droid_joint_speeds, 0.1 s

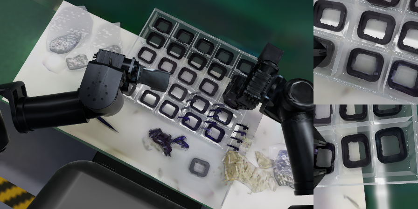R joints -37 -20 45 -65 -117 56 -77, 429 -123 24, -1 1 -100, -11 -99 -1, 39. L joints -10 31 -50 -108 -61 66 -88, 323 187 16, 0 0 -100, -97 -23 1, 0. Camera 170 7 859, 17 9 -98, 45 -90 0

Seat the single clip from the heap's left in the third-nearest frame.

[0.00, 0.01, -0.02, 0.03, 0.02, 0.02, 0.04, 0.69, 0.01, 0.17, -0.04, -0.12, 0.15, -0.41, 0.14, 1.00]
